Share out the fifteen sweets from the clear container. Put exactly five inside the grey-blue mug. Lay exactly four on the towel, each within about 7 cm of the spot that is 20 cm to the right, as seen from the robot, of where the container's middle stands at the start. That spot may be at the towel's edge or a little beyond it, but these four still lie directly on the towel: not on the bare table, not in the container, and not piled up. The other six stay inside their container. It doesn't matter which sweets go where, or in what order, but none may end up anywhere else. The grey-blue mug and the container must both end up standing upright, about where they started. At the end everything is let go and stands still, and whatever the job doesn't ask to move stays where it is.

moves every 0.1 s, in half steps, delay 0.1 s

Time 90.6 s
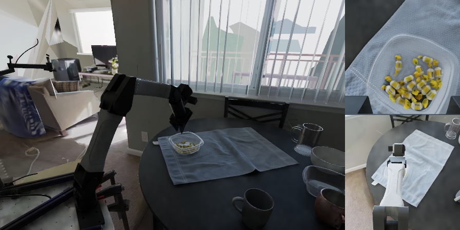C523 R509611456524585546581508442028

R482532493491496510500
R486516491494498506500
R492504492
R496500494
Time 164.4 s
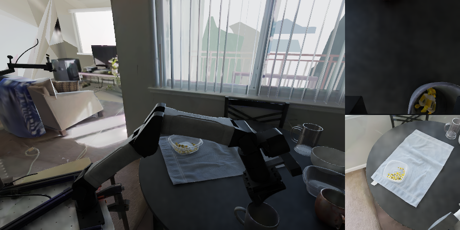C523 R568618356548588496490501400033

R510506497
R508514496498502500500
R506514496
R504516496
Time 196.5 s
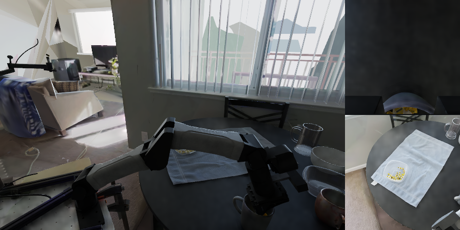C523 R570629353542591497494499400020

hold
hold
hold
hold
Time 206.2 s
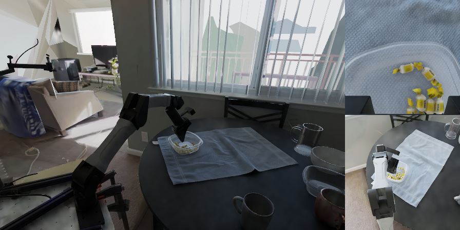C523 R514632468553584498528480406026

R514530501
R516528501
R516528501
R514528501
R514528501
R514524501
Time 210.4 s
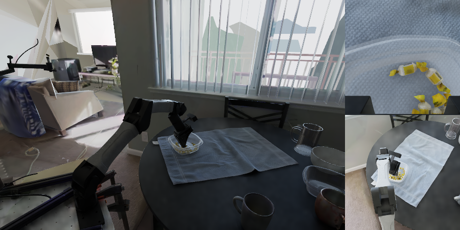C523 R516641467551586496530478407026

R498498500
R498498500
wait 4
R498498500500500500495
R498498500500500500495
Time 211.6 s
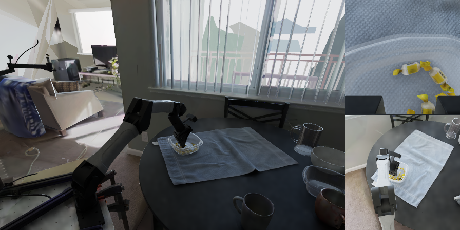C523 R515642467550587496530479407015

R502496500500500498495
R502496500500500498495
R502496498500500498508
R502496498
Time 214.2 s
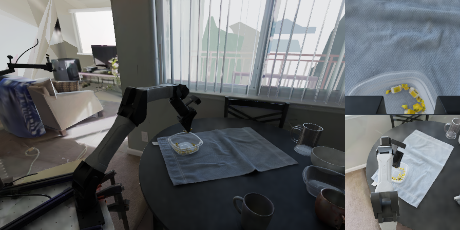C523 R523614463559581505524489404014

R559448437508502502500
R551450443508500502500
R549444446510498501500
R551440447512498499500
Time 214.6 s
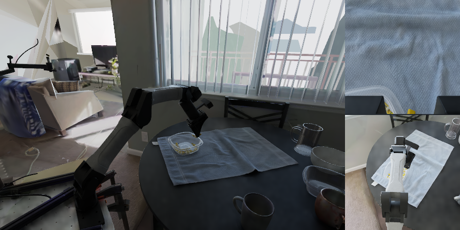C523 R533614450555583500518487403014

R553436443514498497500
R553434441514500497500
R551432439514500497500
R547434436512500497500
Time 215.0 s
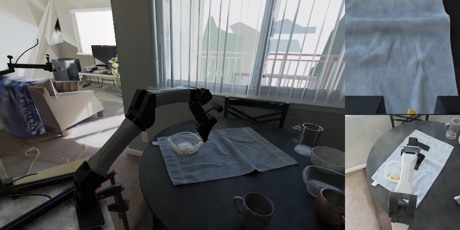C523 R541614438552585497515488402014

R543434438512498497500
R543432438514498495500
R543432436514498493500
R541430434514498493500
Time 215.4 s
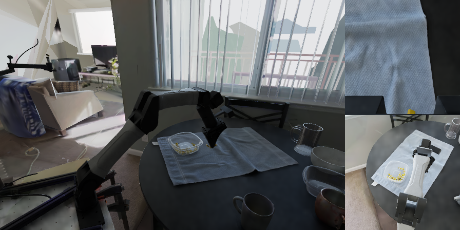C523 R547614425548587495511488401014

R540430432512498493500
R536434430512498493500
R534434430512498493500
R532432430512500493500
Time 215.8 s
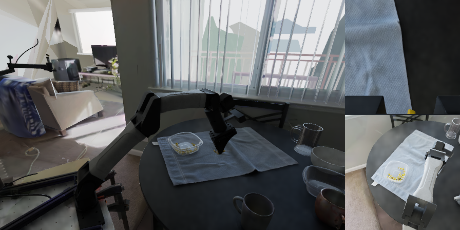C523 R552612411546589493507489401014

R530430429513500491500
R530430429513498491500
R528430427513498489500
R526430427513498489500
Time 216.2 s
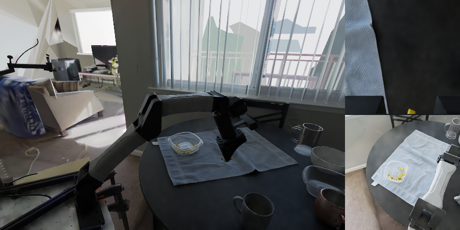C523 R556611397543590492504490401014

R524430425513498489500
R520430425513498487500
R518428425511498487500
R516428425511498487500
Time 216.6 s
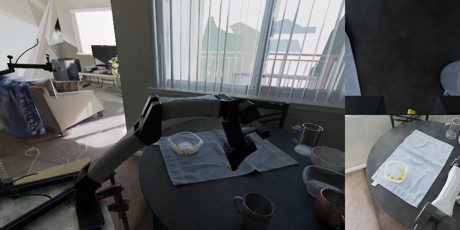C523 R558610383540591493500492400014

R512434425511498487500
R510436424511498487500
R510436452509498484500
R508438458509496486500
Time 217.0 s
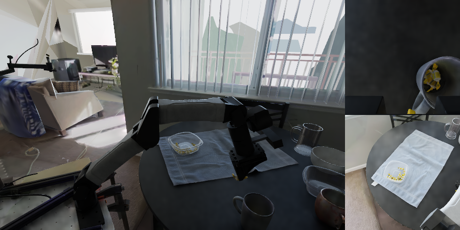C523 R559608369539592493496494400014

R506440464509496486500
R506442464509496486500
R509442472507496484500
R509440472507496484500
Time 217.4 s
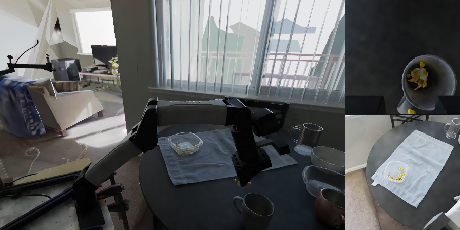C523 R558607362538592494494496400014

R509440476507496482500
R511438483507496482500
R511438483505496482500
R511440483505496482500
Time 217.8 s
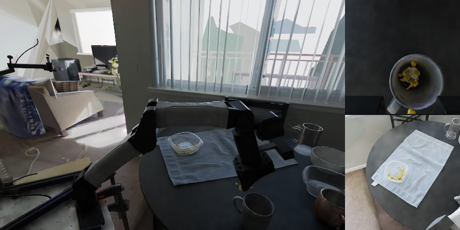C523 R557607358537593494493497400014

R511440485505496482500
R511440485505496482500
R511440485505496482500
R511440491505496482500
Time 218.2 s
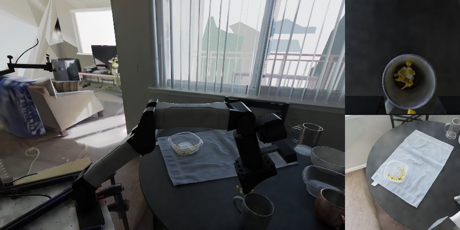C523 R557607355537593494493497400014

R512440497505496482500
R512440501503496482500
R512438503503496482500
R514438503503496482500
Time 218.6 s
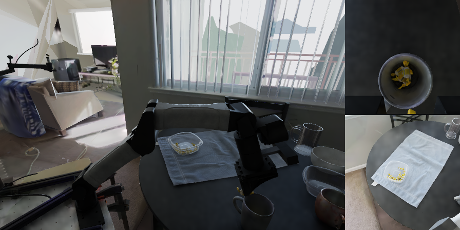C523 R557607354537593495492497400014

R514438503503496482500
R514444503503496482500
R510458501503496486500
R508480498502498492500
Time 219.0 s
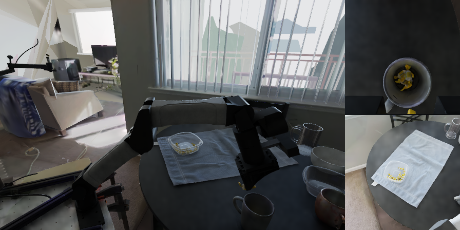C523 R557600354542591496494499400014

R508504496
R508518498
R506520498
R506520500
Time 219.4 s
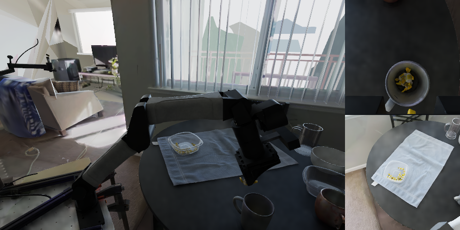C523 R558597354545589497494500400014

R506518500
R506518500
R502520500
R502520500
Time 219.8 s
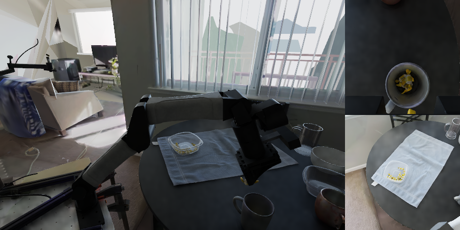C523 R558597354546589497494500400014

R500520500
R498518500
R498518502
R498516500
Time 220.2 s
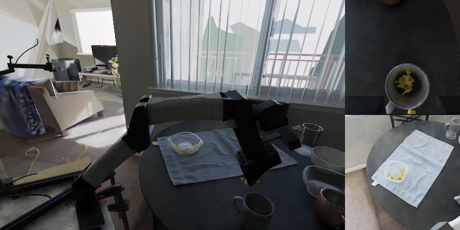C523 R559597354546589497494500400014

R498510500
hold
hold
hold
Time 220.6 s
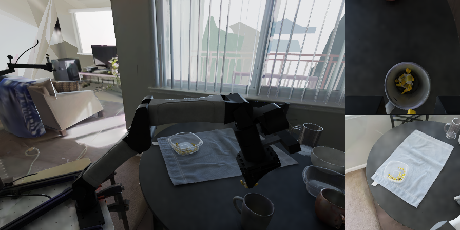C523 R559599354545590497494500400014

hold
R522514499498500496500
R542532498498500492500
R562550497499500490500
R570556498499500486500
R566554497499500488500
R560544499499500486500
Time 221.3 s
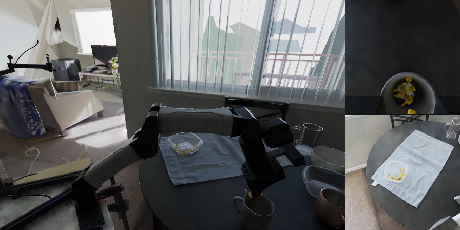C523 R565610354544590497494500400014

R546522498499500488500
R536518500499500490500
R528516501498500492500
R526508501498500492500
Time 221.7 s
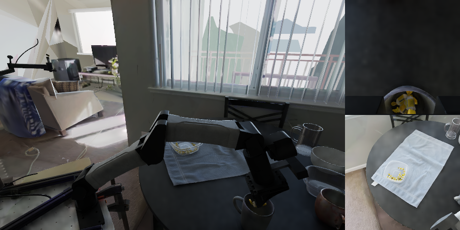C523 R569619353545589497494500400014

R518514501500500496500
R512520501500500500500
R510520503
R510508503
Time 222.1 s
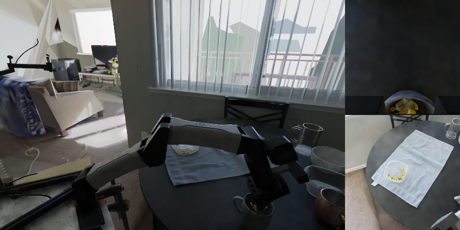C523 R570623353544590497494500400014

R512500503500500498500
R510502503
R506508502
R500510502500500502500
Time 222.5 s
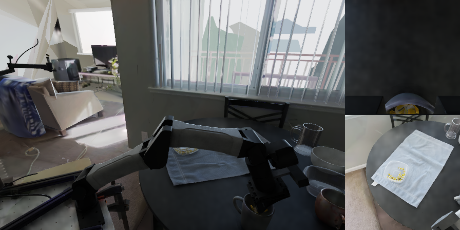C523 R571625353544590497494500400014

R500512502
R502504502
hold
hold
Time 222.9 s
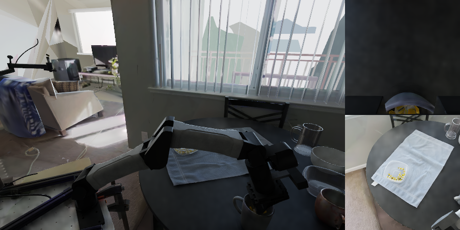C523 R570627353543590497494500400014

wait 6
R502500500500500500514
R502500500500500500508
hold
R502496500500500500495
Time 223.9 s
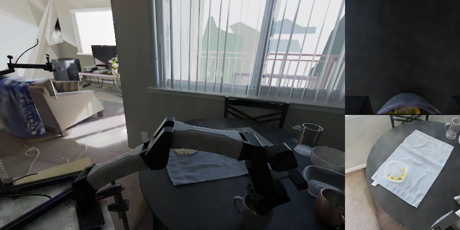C523 R570628353542591497494500400022

R502492500500500500505
R502490500
R496492500
R488500501
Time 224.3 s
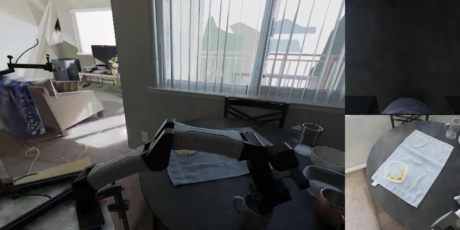C523 R572627353545589497494500400020

R486506501500500506500
R486506501
R494460500498500496500
R502412498499500484500
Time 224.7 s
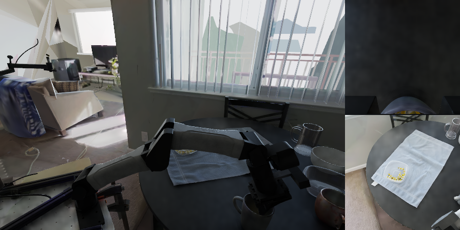C523 R572626353544590497494500400020

R506362498497500474500
R508316498498500464500
R512326501498500464500
R507330518498500464500
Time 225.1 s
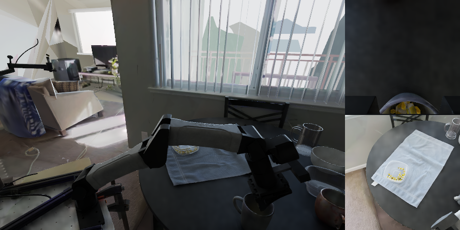C523 R571621353545589497494500400020

R502350540498498470500
R495396562497498480500
R491428588497496488500
R487450599496496492505
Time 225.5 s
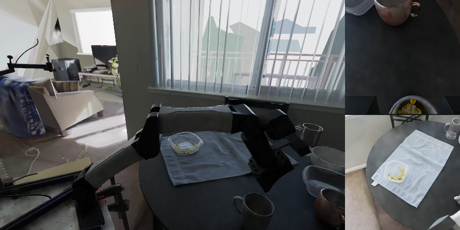C523 R572604358556583497496499400020

R481458597498498496505
R478464585498500496500
R478464577496502496500
R476468573496504496500
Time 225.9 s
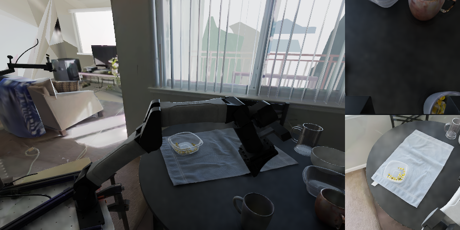C523 R570605375554584499502498400025

R474466577496504496500
R472470581496502496500
R468474580496502498500
R466478578494502498500
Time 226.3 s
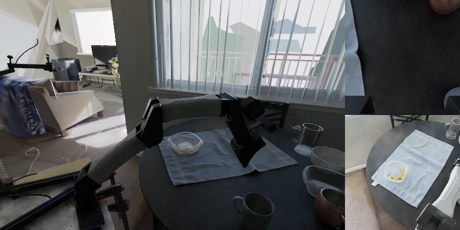C523 R566606388552585499505496400025

R464482574494502498500
R462486574494502498500
R460488572494502498500
R458488570494502498500
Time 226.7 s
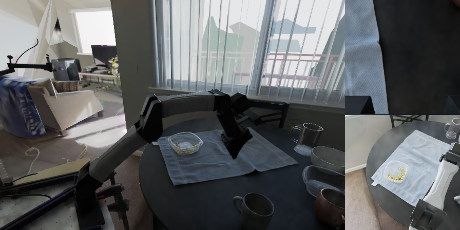C523 R561608401550587497508492401025

R458486570494502496500
R456486570494502496500
R454486570494500496500
R452484570494500496500
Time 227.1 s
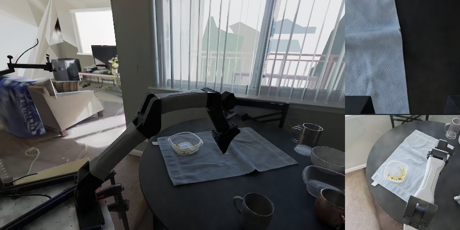C523 R555610412549587496511489401025

R452488568492500496500
R449492563492500496500
R449496563492500496500
R447500561492500494500
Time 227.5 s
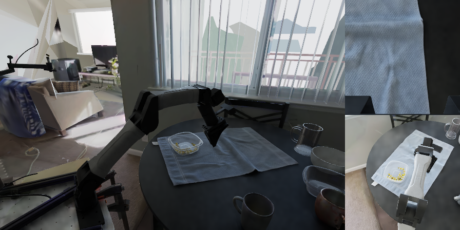C523 R546610426549587495516485402025

R445502561492500496500
R443504559490500493500
R445496561492500492500
R443498559492500492500
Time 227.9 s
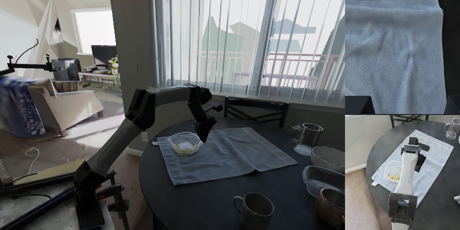C523 R536612437549587492520480404025

R441504555492500492500
R439508553492500492500
R437512551490498493500
R435510549490498491500
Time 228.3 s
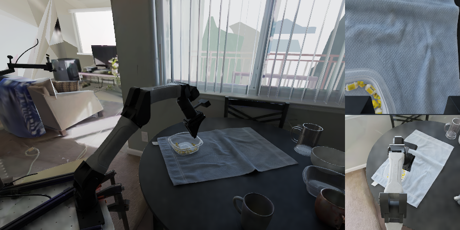C523 R526613447552585491523476406025

R433510549490498491500
R431512546491498489500
R432516542490498491500
R455514526492500492500
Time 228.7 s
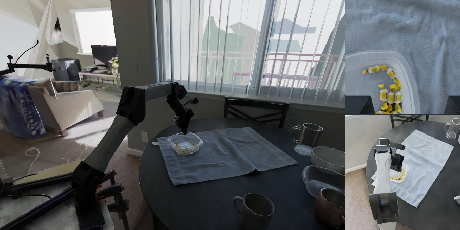C523 R515613456555583491527472408025

R459514520492500492500
R463514516494502492500
R463512518494500492500
R471508515496500494500
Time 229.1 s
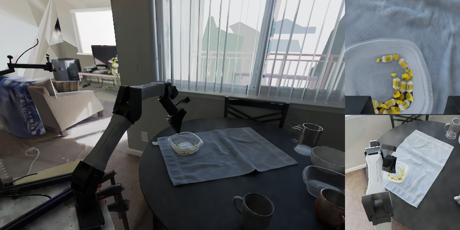C523 R507614460558581490529468410025

R471508515496500494500
R475508511496500494500
R480510509496502494500
R480510507496500494500
